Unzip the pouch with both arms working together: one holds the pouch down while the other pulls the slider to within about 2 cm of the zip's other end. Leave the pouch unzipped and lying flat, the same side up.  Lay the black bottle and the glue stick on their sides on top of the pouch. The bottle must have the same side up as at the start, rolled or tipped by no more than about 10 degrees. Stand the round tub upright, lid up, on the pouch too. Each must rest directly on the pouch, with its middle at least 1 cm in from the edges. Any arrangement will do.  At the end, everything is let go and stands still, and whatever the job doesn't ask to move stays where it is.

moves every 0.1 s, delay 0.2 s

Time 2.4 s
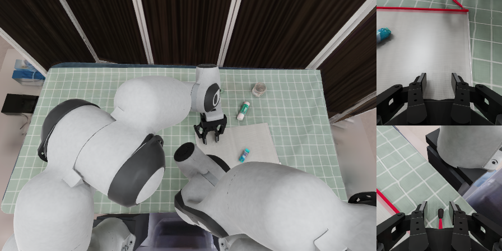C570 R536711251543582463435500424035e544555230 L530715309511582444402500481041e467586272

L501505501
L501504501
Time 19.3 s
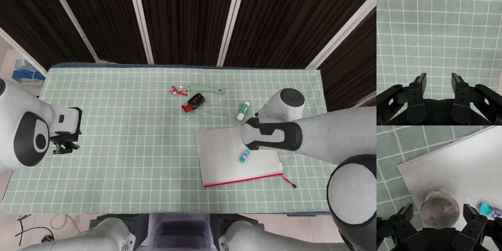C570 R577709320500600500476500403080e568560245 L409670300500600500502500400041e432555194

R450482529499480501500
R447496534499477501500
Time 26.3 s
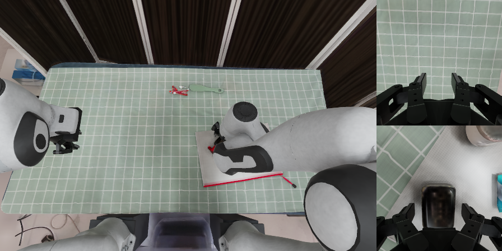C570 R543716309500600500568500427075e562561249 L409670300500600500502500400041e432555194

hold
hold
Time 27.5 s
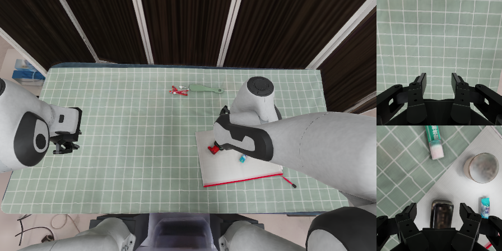C570 R555701326500600500577500436067e562558242 L409670300500600500502500400041e432555194

R530499548499489500500
R526501539499491500493
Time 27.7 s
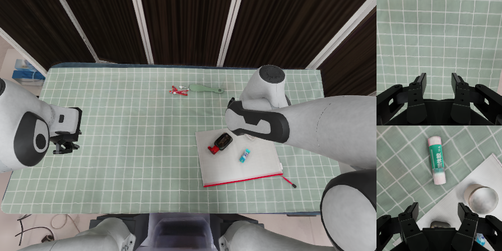C570 R562701336500600500582500443063e569562249 L409670300500600500502500400041e432555194

R521502530499493500500
R507500513499496500500
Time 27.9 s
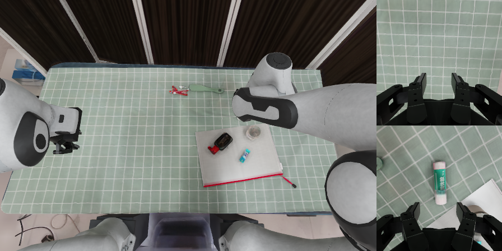C570 R569702345500600500586500449058e573566253 L409670300500600500502500400041e432555194

R501498503
R499499497
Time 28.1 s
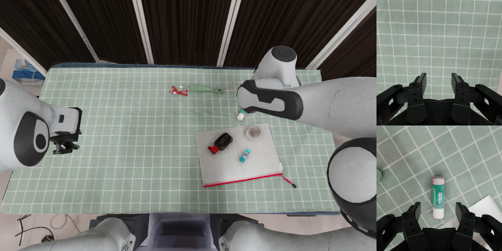C570 R571702349500600500587500451056e575568256 L409670300500600500502500400041e432555194

R499499498
hold
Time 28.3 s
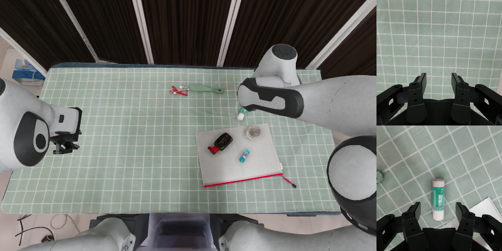C570 R570702348500600499588500452056e575568256 L409670300500600500502500400041e432555194

hold
hold
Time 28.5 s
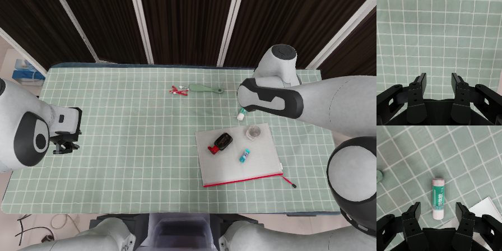C570 R570702348500600499588500452056e575568256 L409670300500600500502500400041e432555194

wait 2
R499510498
R499522496
R500531497
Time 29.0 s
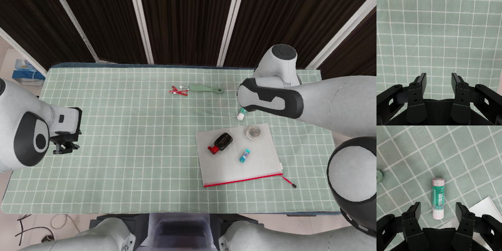C570 R570702348500600499588500452056e575568256 L409670300500600500502500400041e432555194

R500532500
R501524502
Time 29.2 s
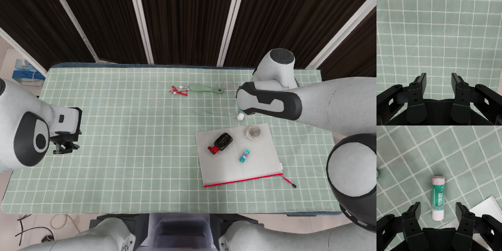C570 R570709347499600499588500452056e577570259 L409670300500600500502500400041e432555194

R501518502
R501510502501500499460
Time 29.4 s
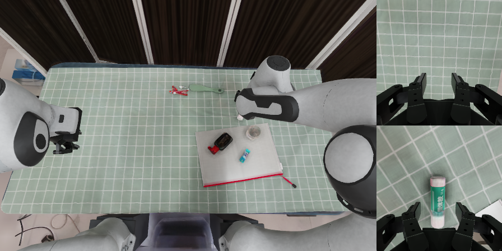C570 R570714347499600499588500452056e578573262 L409670300500600500502500400041e432555194

R501505502501500499460
R500502501500500499460
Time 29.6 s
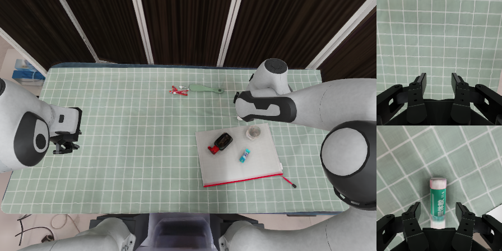C570 R570717347499600499588500452053e578574263 L409670300500600500502500400041e432555194

R500502500500500499460
R501501500500500500466
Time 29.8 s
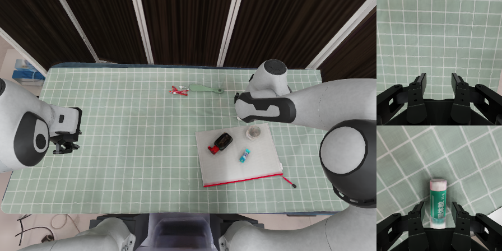C570 R570717347500600500588500452038e578574263 L409670300500600500502500400041e432555194

R501501501500500500475
R501492501500500500476
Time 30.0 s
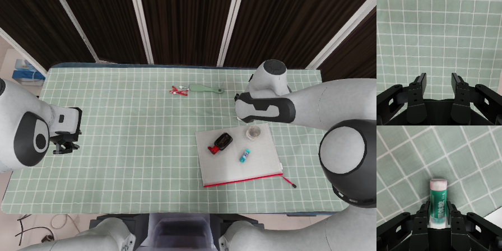C570 R570717347500600500588500452024e578574263 L409670300500600500502500400041e432555194

R500482501500500500476
R500468500
